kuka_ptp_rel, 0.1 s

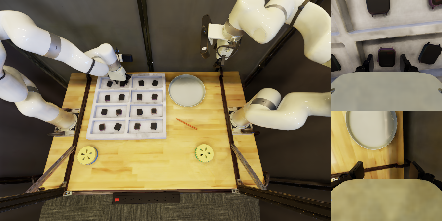R joints -40 -43 -42 -7 78 -32, 217 -324 323, 18 1 -98, 98 -11 18, 89. L joints 41 7 -40 0 32 -45, 267 218 42, 0 0 -100, 9 100 0, 53. Camera -284 -73 886, 37 0 -93, -1 -100 0

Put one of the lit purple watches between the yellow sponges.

L: PTP_REL {A1 -0.03, A2 0.25, A3 0.05, A4 -0.04, A5 -0.32, A6 -0.01}
L: GRIP(49.9)
